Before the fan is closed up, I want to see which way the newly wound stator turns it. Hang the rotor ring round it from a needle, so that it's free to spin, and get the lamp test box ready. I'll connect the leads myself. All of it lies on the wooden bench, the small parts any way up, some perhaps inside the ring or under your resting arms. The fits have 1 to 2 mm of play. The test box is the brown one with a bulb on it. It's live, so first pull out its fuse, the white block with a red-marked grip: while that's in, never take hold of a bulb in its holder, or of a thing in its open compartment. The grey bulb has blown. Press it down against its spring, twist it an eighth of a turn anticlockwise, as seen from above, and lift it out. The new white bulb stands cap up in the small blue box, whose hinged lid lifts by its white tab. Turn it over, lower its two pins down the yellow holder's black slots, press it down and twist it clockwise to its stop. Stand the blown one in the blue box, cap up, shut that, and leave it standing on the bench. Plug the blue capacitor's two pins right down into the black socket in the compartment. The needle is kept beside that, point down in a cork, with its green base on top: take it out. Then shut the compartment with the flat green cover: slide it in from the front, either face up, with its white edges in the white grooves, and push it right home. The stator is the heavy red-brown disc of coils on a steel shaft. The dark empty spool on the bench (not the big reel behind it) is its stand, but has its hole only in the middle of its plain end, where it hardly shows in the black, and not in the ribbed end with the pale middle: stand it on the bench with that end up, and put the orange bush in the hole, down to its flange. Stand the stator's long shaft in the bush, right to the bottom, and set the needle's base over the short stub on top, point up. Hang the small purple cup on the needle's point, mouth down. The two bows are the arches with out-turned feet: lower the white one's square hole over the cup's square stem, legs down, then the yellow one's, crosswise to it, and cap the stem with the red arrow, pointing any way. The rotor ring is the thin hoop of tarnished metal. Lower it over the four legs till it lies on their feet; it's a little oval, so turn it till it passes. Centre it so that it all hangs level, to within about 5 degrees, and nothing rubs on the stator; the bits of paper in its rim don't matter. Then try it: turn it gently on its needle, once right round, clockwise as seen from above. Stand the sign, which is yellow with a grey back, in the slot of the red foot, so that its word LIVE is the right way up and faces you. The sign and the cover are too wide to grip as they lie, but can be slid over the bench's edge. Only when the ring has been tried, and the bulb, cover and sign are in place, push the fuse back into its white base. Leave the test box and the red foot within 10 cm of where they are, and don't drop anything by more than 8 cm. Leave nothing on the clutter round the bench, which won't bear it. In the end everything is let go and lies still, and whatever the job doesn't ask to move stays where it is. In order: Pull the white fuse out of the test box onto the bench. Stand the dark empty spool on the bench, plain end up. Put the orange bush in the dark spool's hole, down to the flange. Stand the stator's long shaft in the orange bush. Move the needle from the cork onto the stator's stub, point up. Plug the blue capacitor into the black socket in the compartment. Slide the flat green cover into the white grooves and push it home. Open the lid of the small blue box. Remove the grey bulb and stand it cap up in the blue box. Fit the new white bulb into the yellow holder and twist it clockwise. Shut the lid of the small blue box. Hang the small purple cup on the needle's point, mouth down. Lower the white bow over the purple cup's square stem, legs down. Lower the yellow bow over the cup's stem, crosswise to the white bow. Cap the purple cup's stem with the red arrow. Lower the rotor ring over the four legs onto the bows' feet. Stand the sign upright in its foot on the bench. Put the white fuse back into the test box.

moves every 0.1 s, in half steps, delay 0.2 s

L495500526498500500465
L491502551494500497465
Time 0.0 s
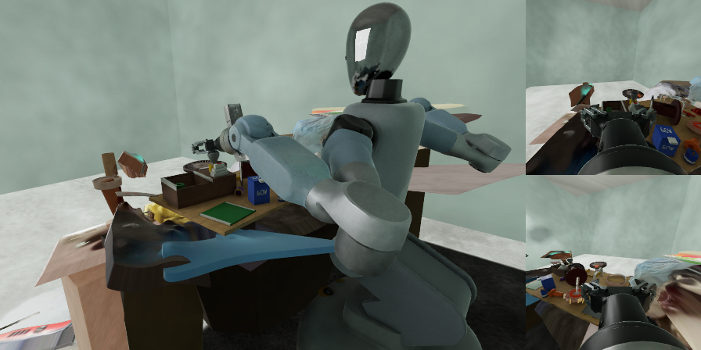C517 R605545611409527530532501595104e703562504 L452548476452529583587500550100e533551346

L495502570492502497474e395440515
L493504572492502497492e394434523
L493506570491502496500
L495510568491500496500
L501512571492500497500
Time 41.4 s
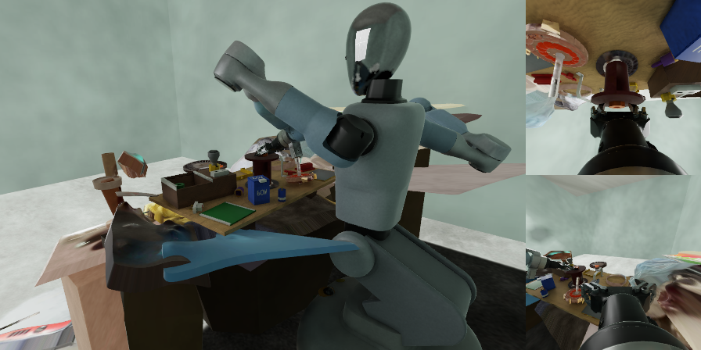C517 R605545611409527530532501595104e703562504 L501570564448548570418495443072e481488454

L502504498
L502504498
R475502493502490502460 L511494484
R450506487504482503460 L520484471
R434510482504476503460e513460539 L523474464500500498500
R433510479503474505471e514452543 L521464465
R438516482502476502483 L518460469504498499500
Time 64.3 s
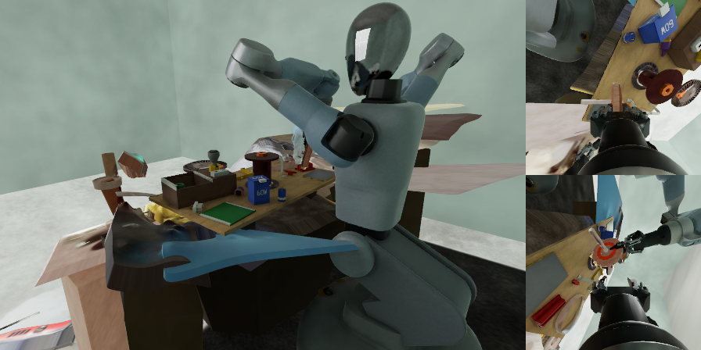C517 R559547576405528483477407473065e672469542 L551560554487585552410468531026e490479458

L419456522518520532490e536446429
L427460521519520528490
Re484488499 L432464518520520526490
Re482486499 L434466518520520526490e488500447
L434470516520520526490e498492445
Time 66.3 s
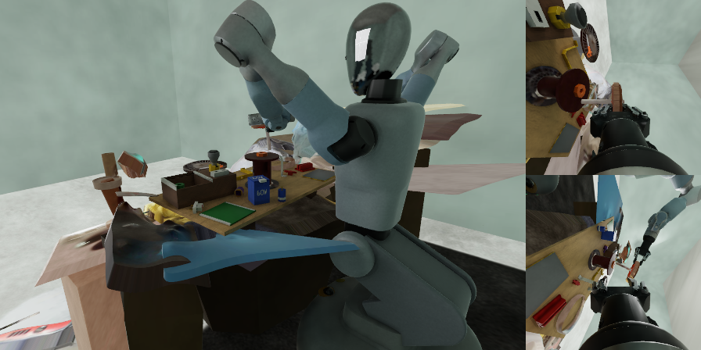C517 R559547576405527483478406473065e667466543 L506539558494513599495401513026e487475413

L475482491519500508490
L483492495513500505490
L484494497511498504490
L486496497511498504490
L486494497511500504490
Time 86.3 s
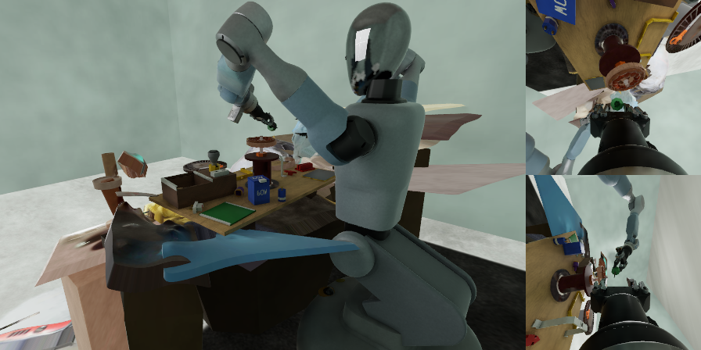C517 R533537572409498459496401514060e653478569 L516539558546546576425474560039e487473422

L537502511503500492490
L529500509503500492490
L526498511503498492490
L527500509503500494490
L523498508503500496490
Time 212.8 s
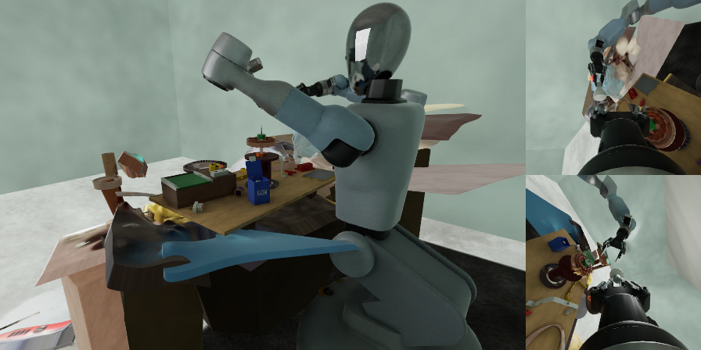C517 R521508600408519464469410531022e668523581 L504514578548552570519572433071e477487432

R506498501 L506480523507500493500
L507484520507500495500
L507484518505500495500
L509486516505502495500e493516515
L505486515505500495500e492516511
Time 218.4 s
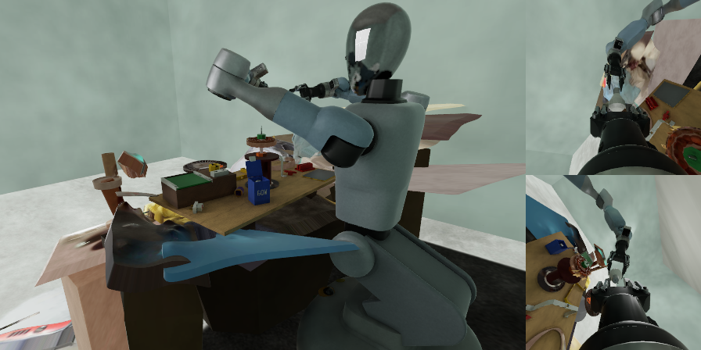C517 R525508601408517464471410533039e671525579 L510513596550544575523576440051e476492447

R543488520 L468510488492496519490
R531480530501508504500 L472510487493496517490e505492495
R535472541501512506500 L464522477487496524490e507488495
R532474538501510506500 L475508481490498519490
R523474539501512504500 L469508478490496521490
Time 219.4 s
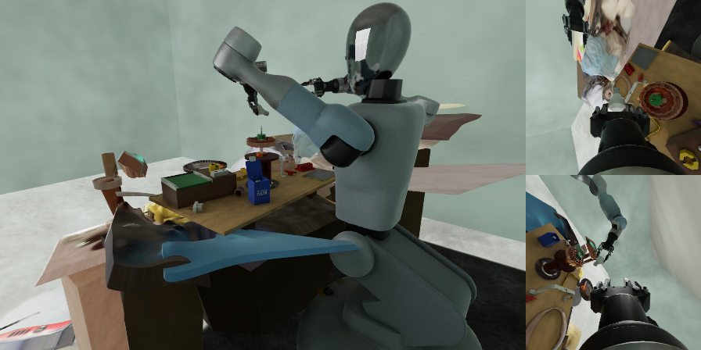C517 R541499617404511476480409536039e678530574 L490523583514577562498563422051e483480444

L458518464480492531490e515484505
L465516467480494529490
L463520469480494529490
L456524465478492529490
L454528465478492531490
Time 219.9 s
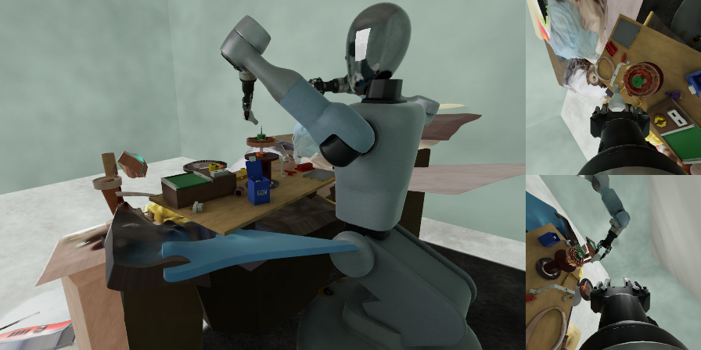C517 R541499616404511476480409536039e678530574 L480529574488587547488546412051e489474445

L453528467478494531490
L452532465478494531490e516492523
L448534464478492531490e512496523
L475524479487496516490
L475528479487496514490
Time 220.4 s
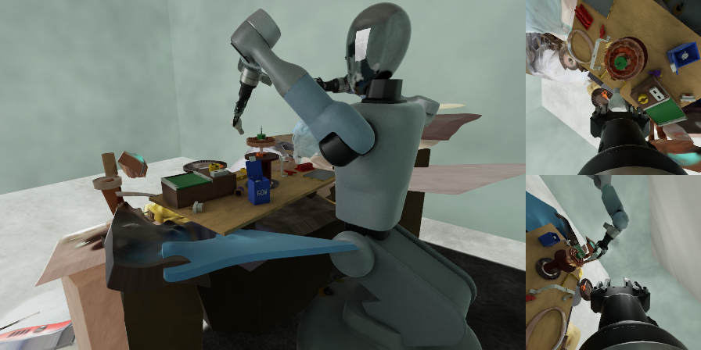C517 R541499616404511476480409536039e678530574 L467537566460587527485523404051e494470450

L457532470484494521490
L467530471487496518490
L469530470488498518490
L458532464485496524490
L464536465486496520490
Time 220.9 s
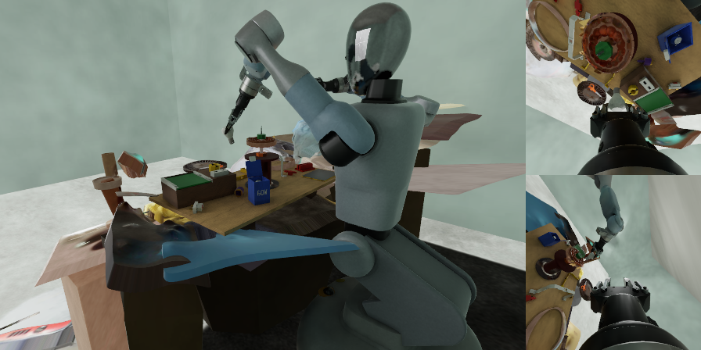C517 R541499616404511476480409536039e678530574 L459543560447583517486512402051e496470453

L469534468488496518490
L467532469491496517490
L475532473489498514490e492510511
L478524476492498511490e490512508
L487522481495498507490
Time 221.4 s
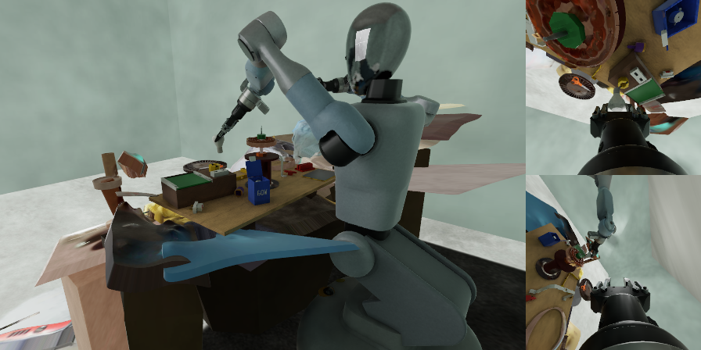C517 R541499616404511476480409536039e678530574 L450552553433574507489500401051e497469456

L492512490
L495514495
L497514495497500504490
L495516493
L499514496
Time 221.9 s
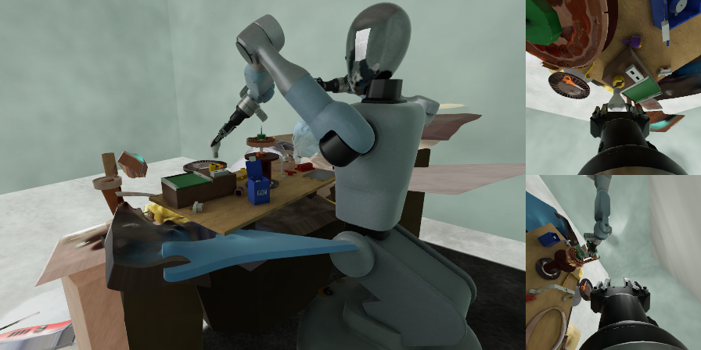C517 R541499616404511476480409536039e678530574 L447556550430571505490497401051e496471457

L496510497
L496510497500498502490
L497510495
L499510496e489512502
L500506498e490510500
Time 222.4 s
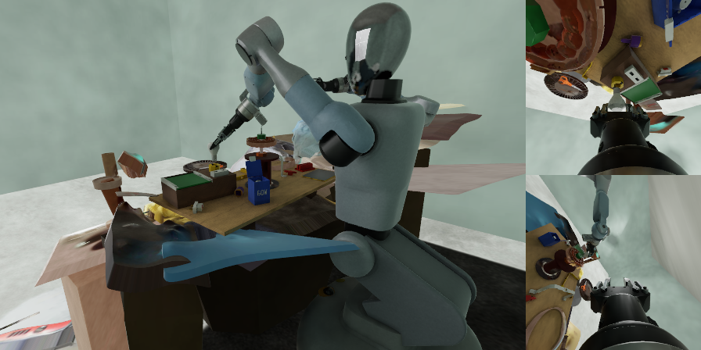C517 R541499616404511476480409536039e678530574 L447559549429571504491496400051e496472458

L502504500
hold
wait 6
L502502498498502502490
L504506499
L505506497
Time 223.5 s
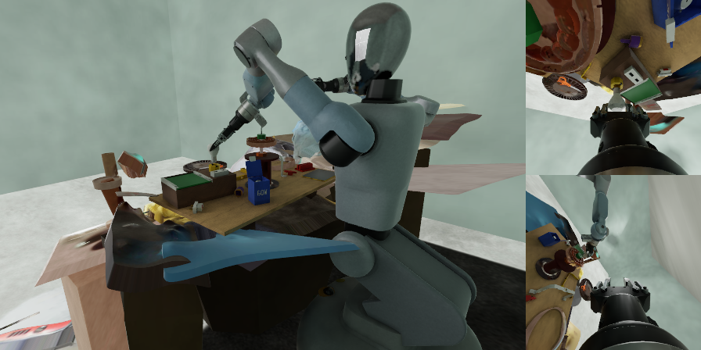C517 R541499616404511476480409536039e678530574 L447559549429570504491496401051e495473458

L500504498
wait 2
L498504498
L499508496
L498510498
L500510498
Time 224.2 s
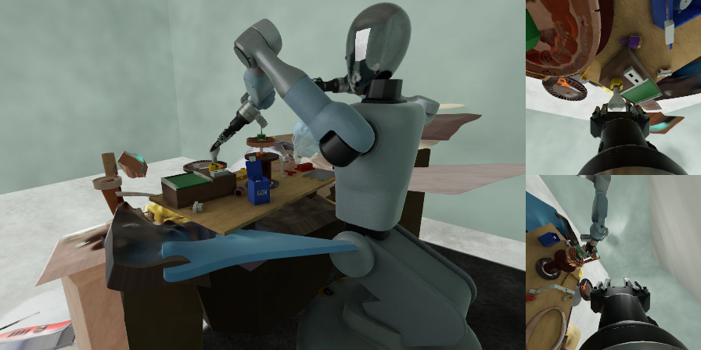C517 R541499616404511476480409536039e678530574 L447560549429570504490495401051e495473458

L500508500
L500510500
L500512500
L500514498
L500516498
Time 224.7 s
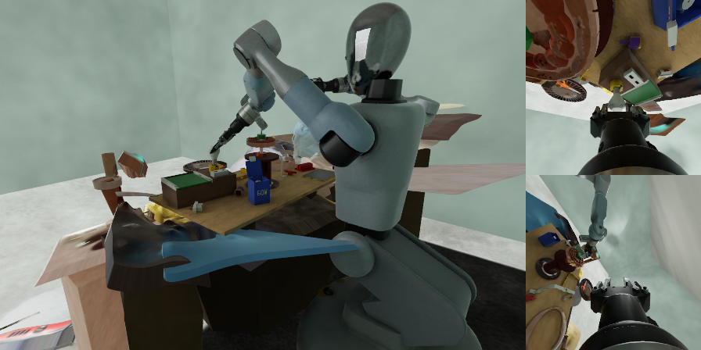C517 R541499616404511476480409536039e678530574 L447563549429570503490495401051e494474459

L500518498e487514504
L502518498e487516504
L502516498
L502514498
L502514498
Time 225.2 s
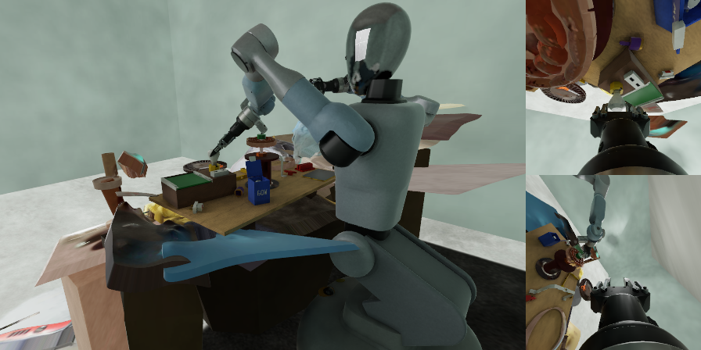C517 R541499616404511476480409536039e678530574 L447566549428569503490495401051e492476459

L502512498
L502508498
L502506498
L502506498
L502506498
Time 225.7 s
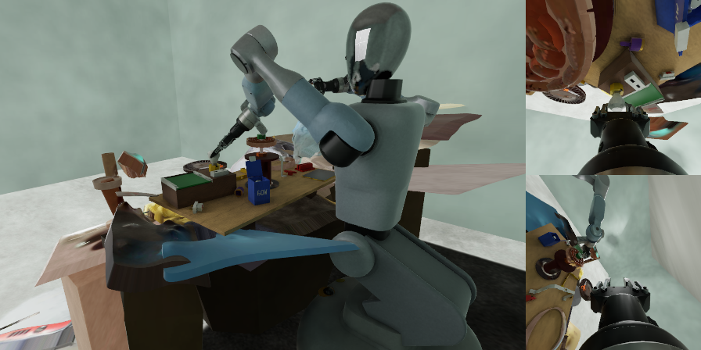C517 R541499616404511476480409536039e678530574 L447567549428570504490495401051e492477459

L502506498
L502506498
L502504498
L502504498
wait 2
L500502498500510500490
L500502500500518500490
L502500500500530500490
L502500500498536502490
L502500498500538500490e470508429
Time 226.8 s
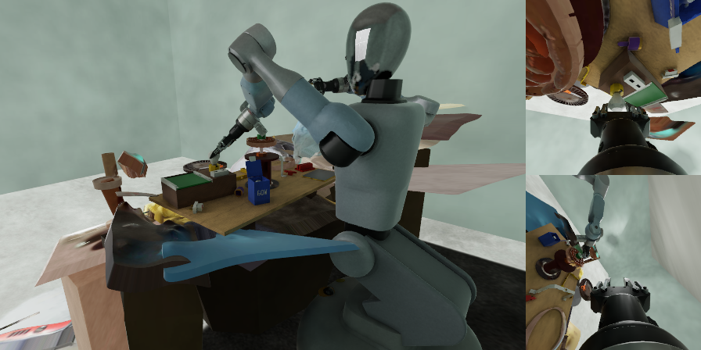C517 R541499616404511476480409536039e678530574 L447567549430570515474495403051e489477452

L500500498500538500490e469512427
L502500498500536498490
L502500498498538500490
L500500498500534500490
L500500498500530500490
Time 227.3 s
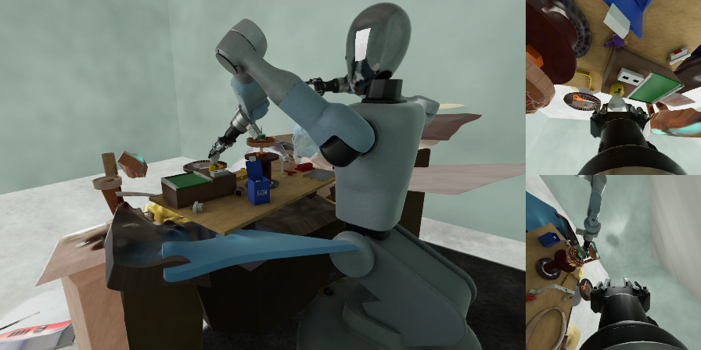C517 R541499616404511476480409536039e678530574 L448567549438570536445495416051e484478437

L501500496500526502490
L499500496500520500490e487516461
L498500498498518500490e488518467
L498500500500518500490
L498500498500518500490
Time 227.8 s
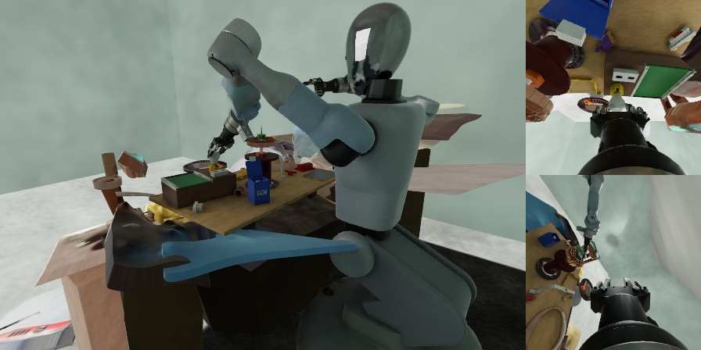C517 R541499616404511476480409536039e678530574 L449567549448570549428495431051e481481426

L498500498500516500490
L498500498500516500490
L500500500500500500490
L500500500500500500490
hold
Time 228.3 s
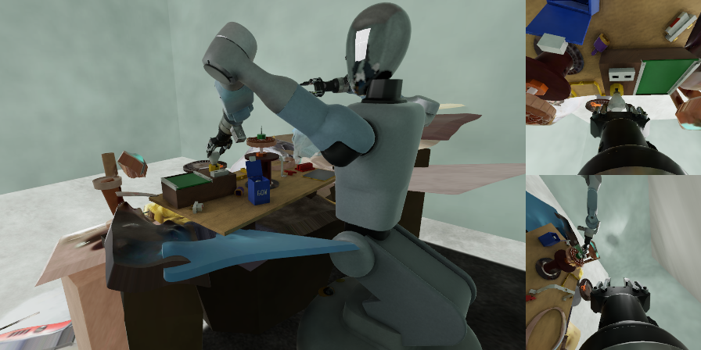C517 R541499616404511476480409536039e678530574 L449567549454570555421496439051e480483420

hold
L500498500
L500496500
L500492500
L500488500
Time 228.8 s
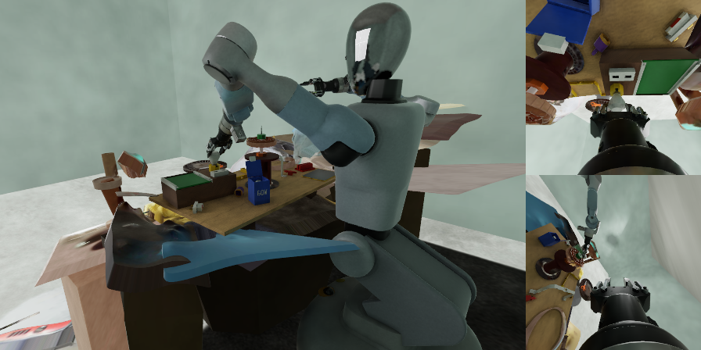C517 R541499616404511476480409536039e678530574 L449567549455570556420495440051e480483420

L500486500
L500484502
L500486502
L498484502
L497484504
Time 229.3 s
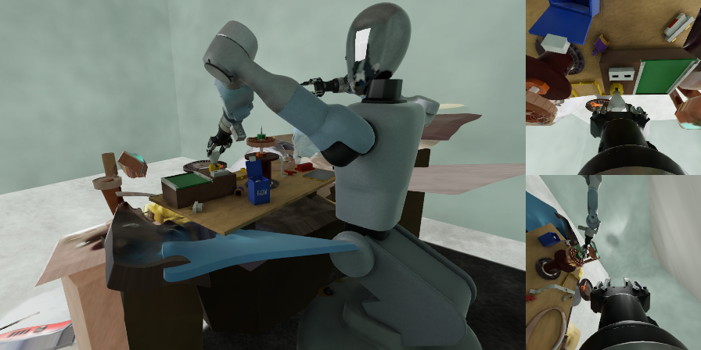C517 R541499616404511476480409536039e678530574 L450566548455570555420495441051e480483420

L495486505
L495486505
L495486505
L495486505
L495486505
L500500500500500500490
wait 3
L500500500500500500526
L500500500500500500526
L500500500500500500522
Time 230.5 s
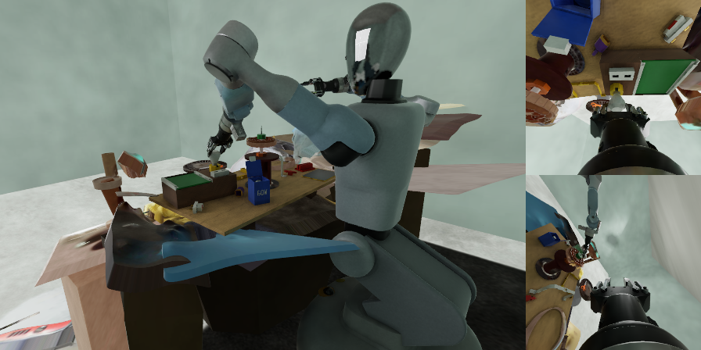C517 R541499616404511476480409536039e678530574 L450566548455571555420495441053e481482420

L498506498500500500507
L498506498
L501506496
L502506498
R483512481501498496461 L508490487
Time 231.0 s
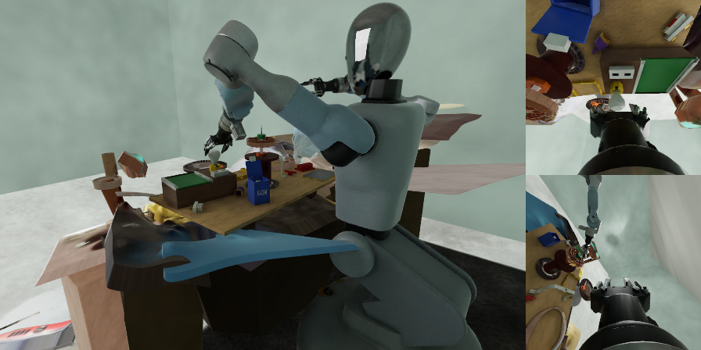C517 R541499616404511476480409536039e677530574 L450566548455570555420495441075e481482418

R467526461499496494461 L517476477
R455534445499494492473 L517462475
R456540443498492489493 L515458476
R458538443498492489500 L513456476
R472526462499496492500 L509468485
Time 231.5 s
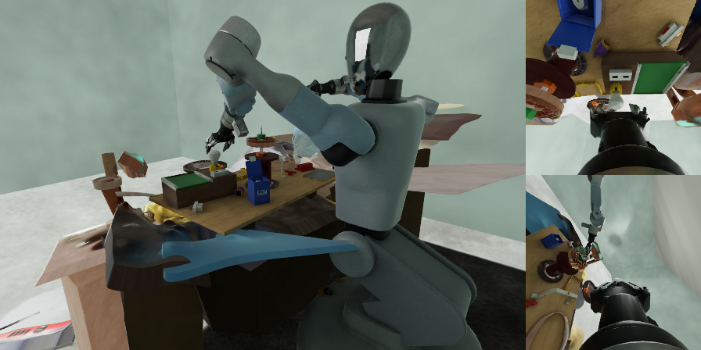C517 R533504608405516473475410535000e676529575 L453561543455571555420495441075e482482414

R473528460502494490500 L491460494507496505500e500508478
R466532453502492488500 L472448495509492508500e497514475
R462538442503490486500 L466436498511492508500
R477528461501494492500 L476454500509496506500
R477528459502494490500 L470452498509496508500
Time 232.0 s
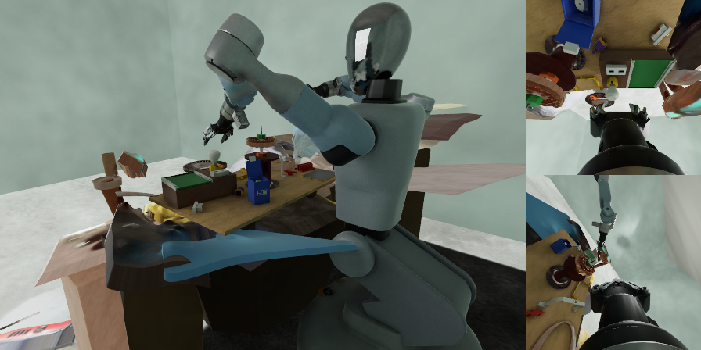C517 R524512595409526467464413532000e673526578 L449549540450566557423495437075e484482407

R472534452505492487500 L462444499511494508500
R467538437507488485500 L456432498512492510500
R479526459504492491500 L470450498509494508500
R481526458506492489500 L478460500507496505500e496512491
R477532449511490486500 L476460500507496505500e494514491
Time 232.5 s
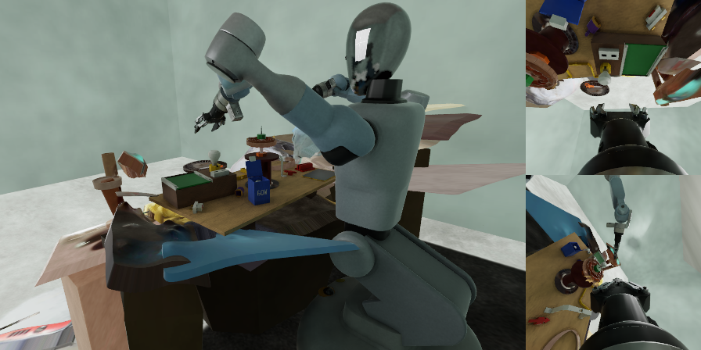C517 R517519584414536463454415526000e668522581 L441538540443558559426495433075e484483403

R472534432513488486500 L474460499507494505500
R482522456508492491500 L482472499506496503500
R484520456508492491500 L492484501
R477528447512490488500 L498490502
R474532432517488487500 L500492502
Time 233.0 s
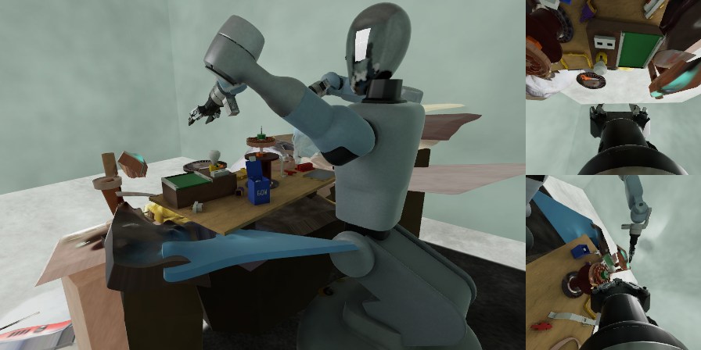C517 R511525573421546460444419517000e662518584 L437532539440554559428496431075e484484402

R484522454512492490500 L500492502
R484520456512492492500 L500494502
R477528451516492491500
R471532436520490490500
R481520458513492494500
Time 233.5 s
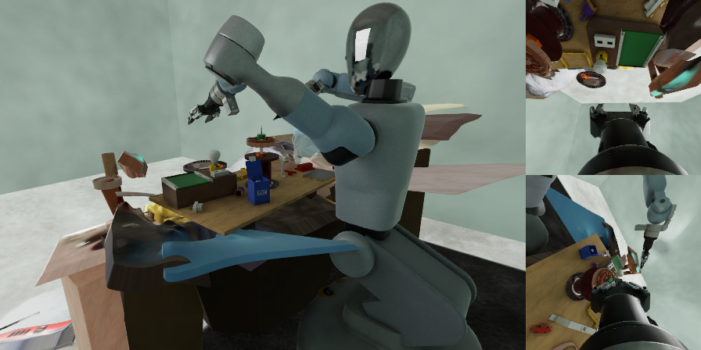C517 R505533559429559461436423501000e653512586 L437531539440554559428496431075e484484402

R481524460511492494500
R471534458516494493500
R468542443518492491500e439476509
R481530462511494494500e460490507
R480532466509494496500
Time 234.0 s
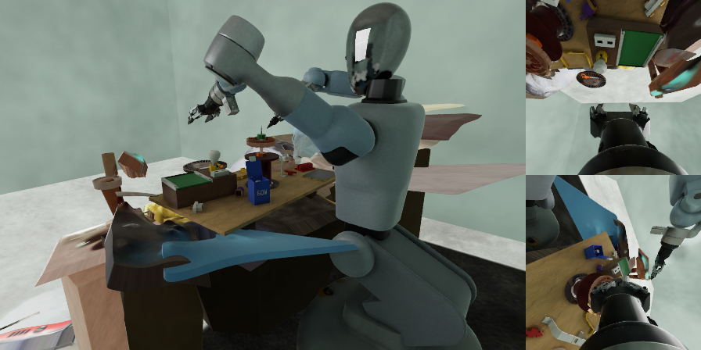C517 R498540547435569466431429487000e642505588 L437531539440554559428496431075e484484402

R469542468513496494500
R466552455514492492500
R479536470509494496500
R478540478507498495500
R469544478509498496500
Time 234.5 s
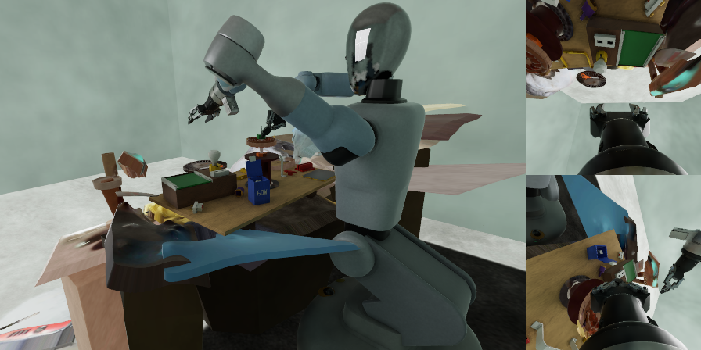C517 R491550538440574470429434476000e628500589 L437531539440554559428496431075e484484402

R473548473509496496500
R477536483507498497500
R486524489
R487520492502498498500
R487520494
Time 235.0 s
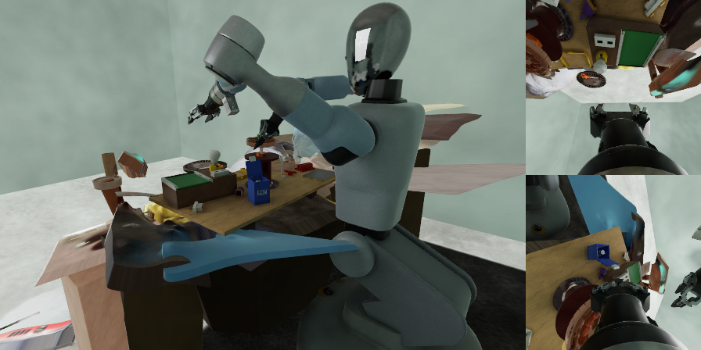C517 R485559532443578474428437470000e618498588 L437531539440554559428496431075e484484402

R489520492504498499500
R491516496
R492512497
R494510499
R494510497
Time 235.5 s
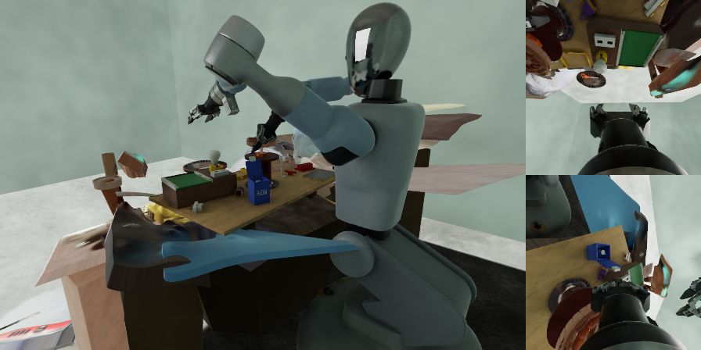C517 R482562530444579474428438468000e614498588 L437531539440554559428496431075e484484402

R492510497502500498500
R492512497
R496508499
R500506502
hold
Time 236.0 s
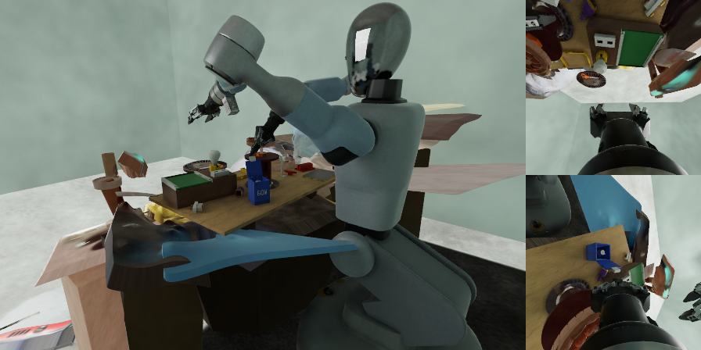C517 R481564529445579475428439467000e611498588 L437531539440554559428496431075e484484402

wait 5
R503506492
R509514485
R518514471
R521508461502500500500
R521500453
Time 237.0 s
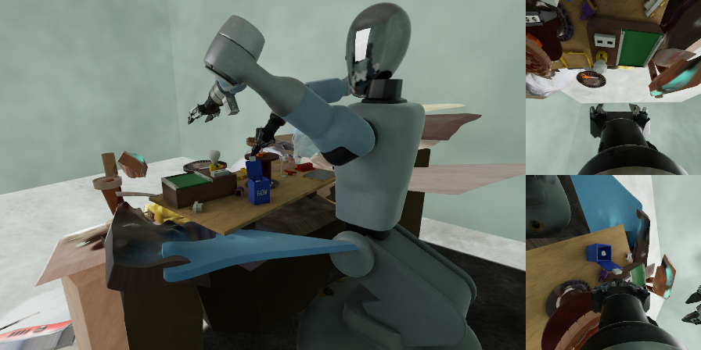C517 R483567526444579476427439468000e611498588 L437531539440554559428496431075e484484402

R522492449
R521498451
R521502451
R521514453
R519520455
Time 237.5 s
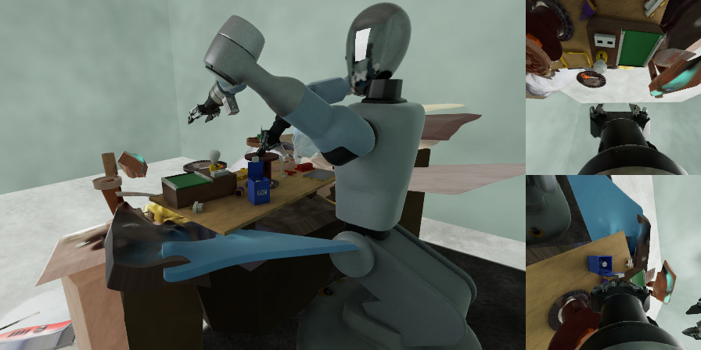C517 R487567517444579477427439468000e610497587 L437531539440554559428496431075e484484402

R519530461
R518532467
R512524480
R507522485
R504522489
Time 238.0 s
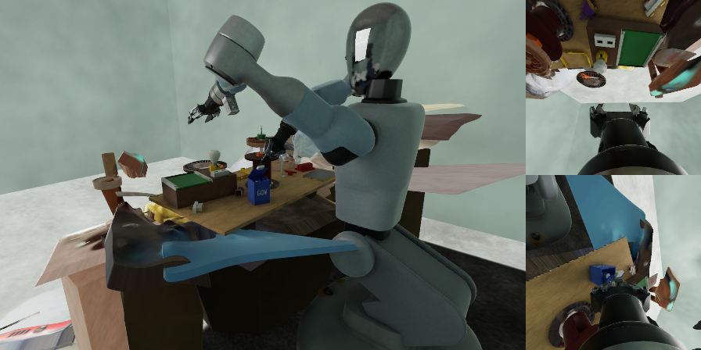C517 R490573509444579476428439467000e607497587 L437531539440554559428496431075e484484402

R508524489
R506520491
R503514492
R503512494
R503510496
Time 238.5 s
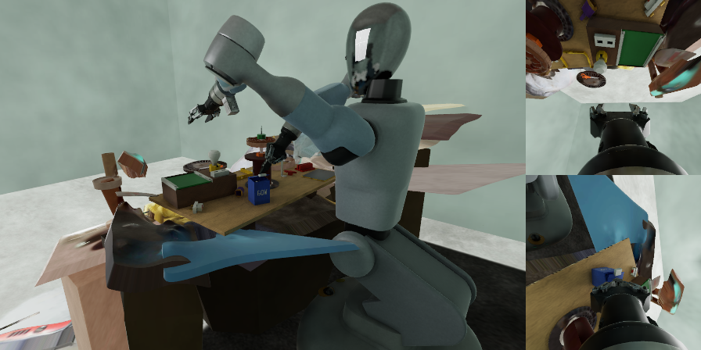C517 R491578507444579476428439467000e605499587 L437531539440554559428496431075e484484402

R503512496
R503512496
R503514494
R503510496
R503504496
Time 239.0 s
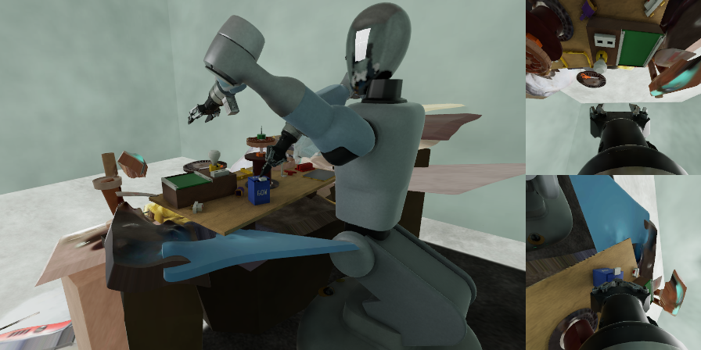C517 R491580507444579476428439467000e604499587 L437531539440554559428496431075e484484402

hold
hold
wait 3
R510484502 L518512493506508499473
R519468506 L535524488513516498473
R531462500498498498500 L549544477513520494481
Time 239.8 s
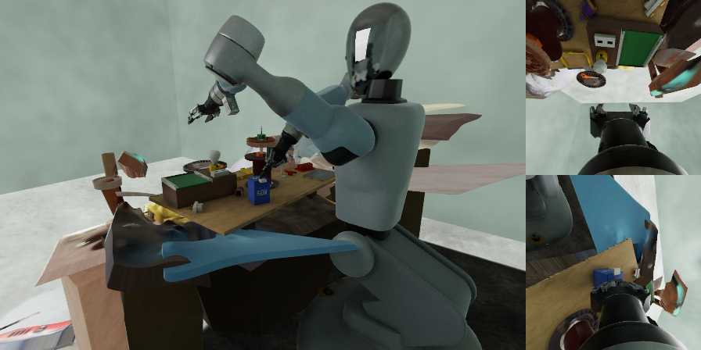C517 R492580506445580476427440467000e605499587 L438531540441552562426497432068e484487399

R543470490499494494500 L558550472515524495500
R537478489501494494500 L547542476513520494500e498578435
R539500479501492492500 L543544475507518493500e500574443
R547520468500488488500 L545544476507522497500
R554528461499486484500 L546550472507522495500
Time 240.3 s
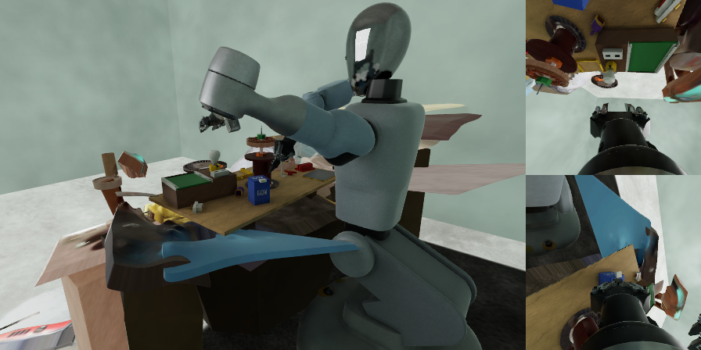C517 R503576503452583473425445463000e610496587 L450540533457544579414507450049e484504382

R535518476500492490500 L530540479503514494500
R531526477499492492500 L528546481503514496500
R538540472500490490500 L535556478503518496500
R547550468501488486500 L538574470501520494500
R530530479500494490500 L526546482501512496500
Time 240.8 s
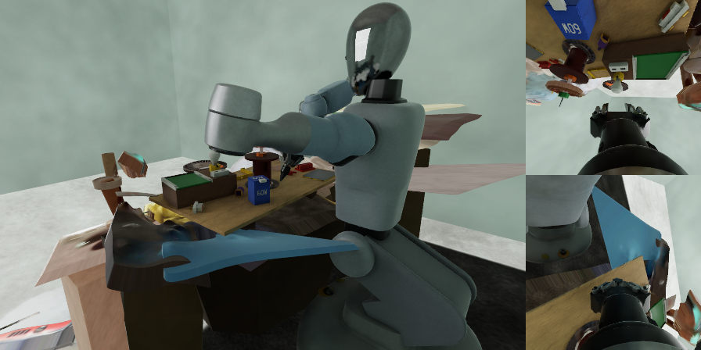C517 R512583496462587469424452457000e608496587 L458550527471542586408511463049e486517373

R521524486499496494500 L521550484499512494500
R521526486499494494500 L530560483501518496500
R528532481499494492500 L525576476499518494500
R516520489 L517552485499512496500
R505506495 L511550486499512496500
